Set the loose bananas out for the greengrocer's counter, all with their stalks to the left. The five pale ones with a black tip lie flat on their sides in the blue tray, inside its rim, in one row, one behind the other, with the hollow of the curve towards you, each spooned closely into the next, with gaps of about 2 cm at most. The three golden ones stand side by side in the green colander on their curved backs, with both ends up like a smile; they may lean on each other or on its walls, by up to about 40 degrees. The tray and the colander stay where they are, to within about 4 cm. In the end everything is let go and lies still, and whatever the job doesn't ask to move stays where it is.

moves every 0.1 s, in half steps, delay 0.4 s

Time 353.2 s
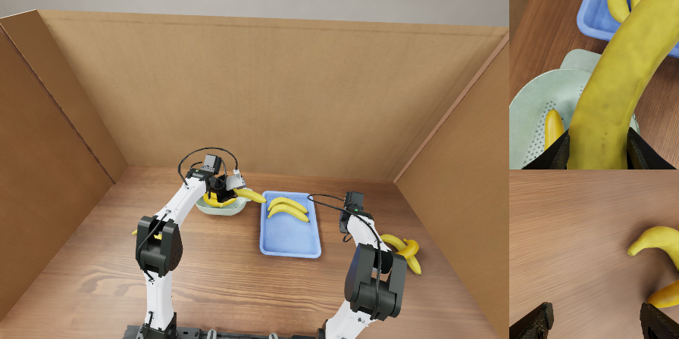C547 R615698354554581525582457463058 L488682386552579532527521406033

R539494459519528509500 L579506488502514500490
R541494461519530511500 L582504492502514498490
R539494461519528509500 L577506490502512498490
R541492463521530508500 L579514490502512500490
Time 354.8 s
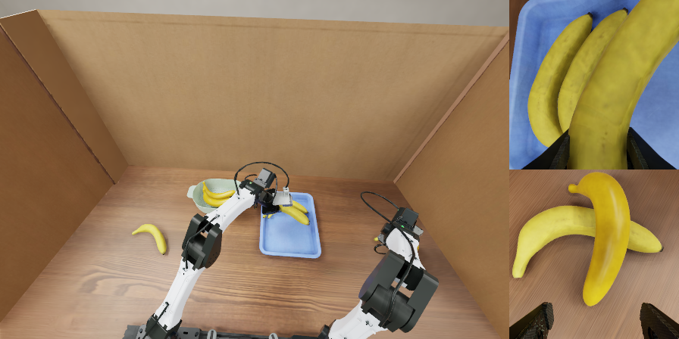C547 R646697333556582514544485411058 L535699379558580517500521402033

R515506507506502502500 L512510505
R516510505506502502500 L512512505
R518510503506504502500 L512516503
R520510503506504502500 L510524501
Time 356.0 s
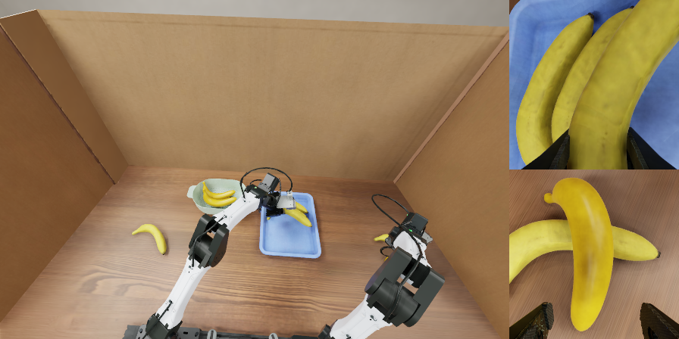C547 R653701332556582513536490407058 L539705381560578519499524403033

R504498504 L500504498
hold
L498504500
L498504500
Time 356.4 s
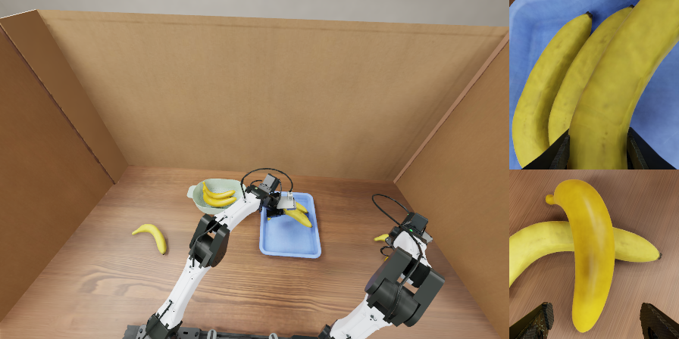C547 R653701333556582514537491407058 L540706381560578518499523403033

hold
hold
hold
hold
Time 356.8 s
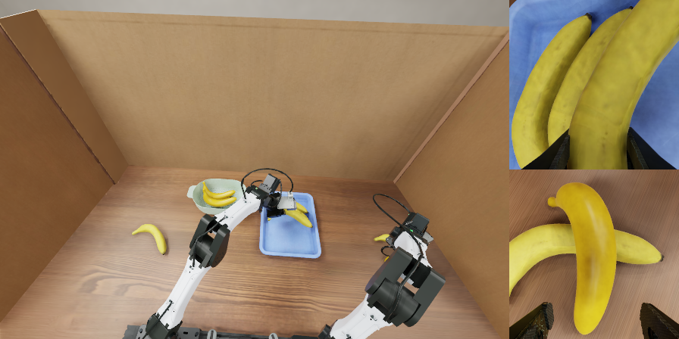C547 R653701333555582515537492407058 L540706381560578518499523403033

R514518503 L498518498500496500490
R527534506 L498536496500492498490
R531550506 L493550490498486498490
R528554504496500504500 L495540486500484496490
R525546506 L499518490502486496490
R523536506 L502496494504490496490
R516524505 L502490494502494498490
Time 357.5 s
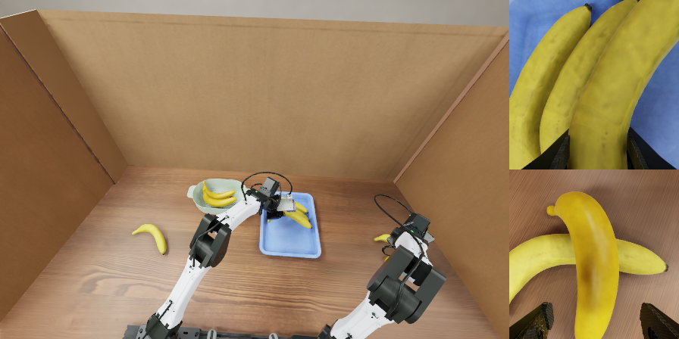C547 R657705334556581515535493407058 L539714381559578520503523403033

R510518503 L502494494
R506510504 L502494496
R502504502 L502496500
L502496502
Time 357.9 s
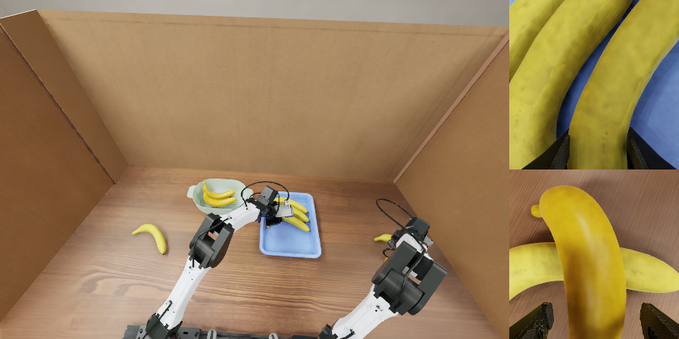C547 R662712335555582514535493407058 L539720381560577524509523403033

L504496506
L502496506
L504496506
L504496506
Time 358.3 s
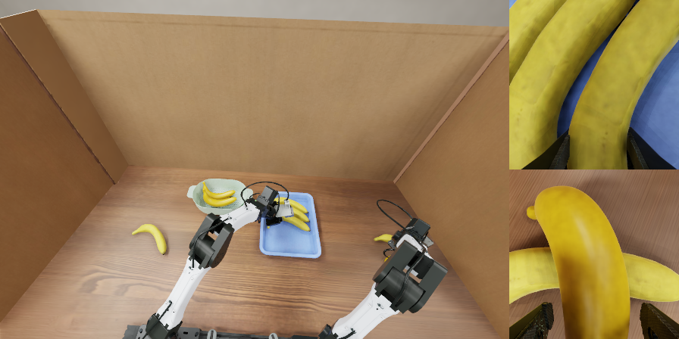C547 R662713335555582515535493407058 L539720381560577524509523403033

L504496506
L504496506
L504496506
R498500500500500500460 L502498506502500500514
R498502500500500500460 L502498504502500500509
R500502500500502500462 L502498502502500500507
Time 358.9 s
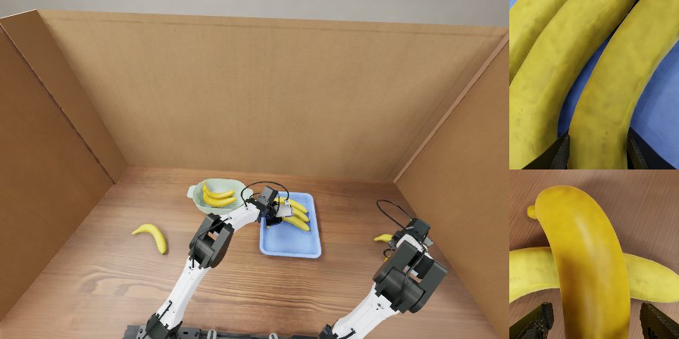C547 R662713335555582515536493407058 L539720381560577524509523403033

R498502500500500500465 L502492502
R498502500500500500465 L502490502
R498502500500500500465 L502490502
L502490502
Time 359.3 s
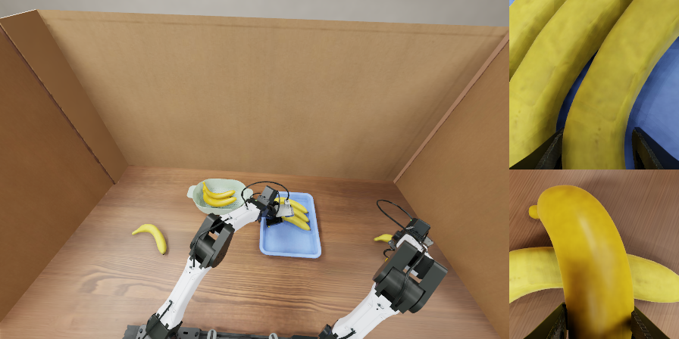C547 R662713335555582515536493407036 L539721381559577524510523403042

R498484498 L504476502
R498468498 L504464504504502498500
R492444501502500502490 L504448502
R486420503504500502490 L502436502
R465412509511496511490 L502422498506502496500
R449406520517492517490 L504406500509504491500
R434414529524490522490 L505400492513510487500
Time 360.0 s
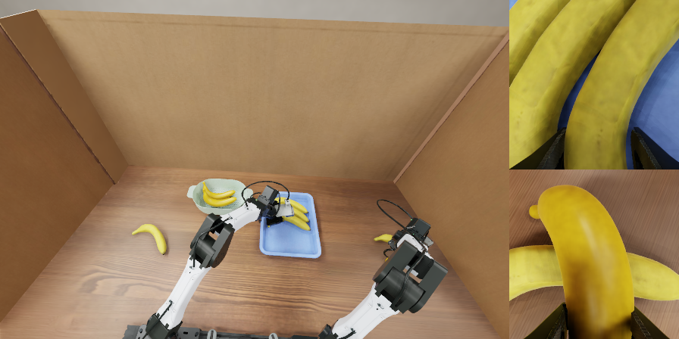C547 R662713335553584513536492407036 L539720382559577524509523403042

R424430534526488528490 L507398485517516485500
R416446534526488532490 L506408469519524481500
R409452539525486536490 L503428454514530479500
R405450541525486536490 L500442444512534479516
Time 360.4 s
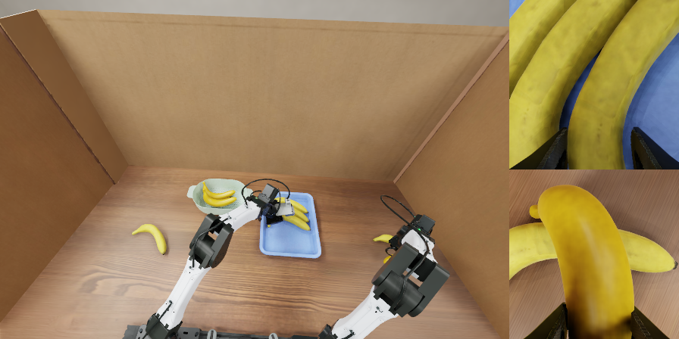C547 R655706333542590514539496408036 L539715381559577524509523403042

R403448543527484536490 L498446442512536479517
R405444541529486536490 L496438442514536477508
R405442539529486536490 L496430444516536475500
R403440539527486536490 L496426444516536475500
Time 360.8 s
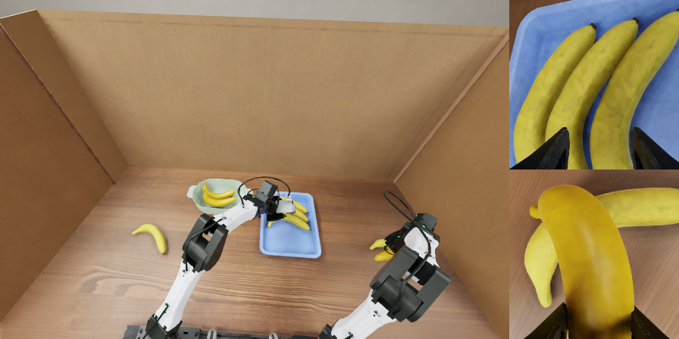C547 R642704334522595520542510410036 L541705378568569525501533405050

R401440539527486536490 L494428442516536475500
R401440539527486538490 L492430442516538475500
R398440536527486538490 L490434443516538475500
R398440534527486538490 L490434445518536475500
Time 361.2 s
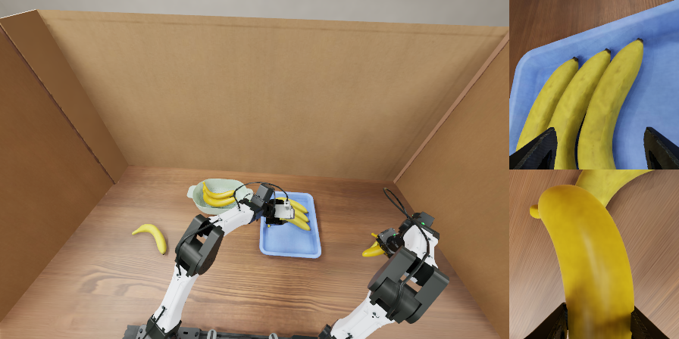C547 R628702337499596528543526414036 L542699371578559518490541409058

R396440532527486540490 L486434445516536475500
R394442528525486542490 L484432445516536475500
R392446526525484542490 L482432445516536475500
R389450524525484542490 L480432445518534475500
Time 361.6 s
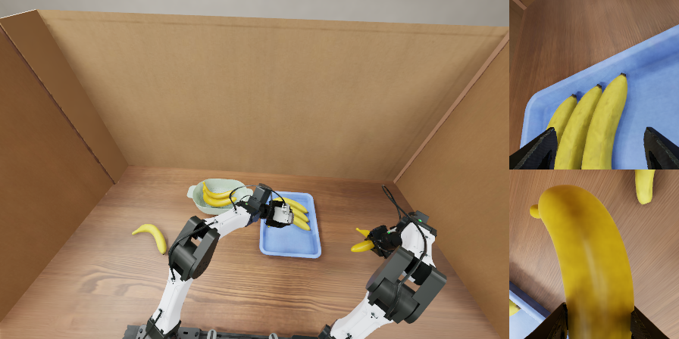C547 R615698340478591535541541418036 L544692364587549509480551416058

R385452519523484544490 L480434445518534475500
R381456513520484547490 L480434445518534475500
R382456511520484549490 L480436445516536475500
R384454511522484549490 L482440445516534475500
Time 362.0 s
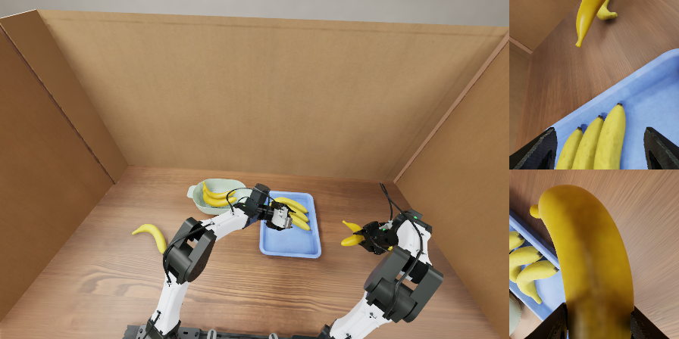C547 R603694345459581541536556425035 L545685357592538498473561425058

R388456508520484547490 L484444447514532477500
R412462503517488537490 L483456457509524483500
R422464502514490533490 L489462461507520487500
R428468499512490531490 L493464464507516487500
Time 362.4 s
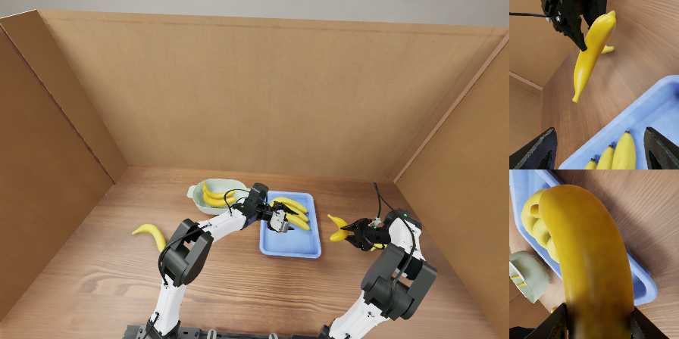C547 R588690348440568543527568432035 L546678351595528487470571436058

R430470499512490529490 L496464468507514487500
R436472499510492527490 L497468466505514490500
R444476496508494525490 L499476466502512494500
R449478494508494521490 L500478470502510494500
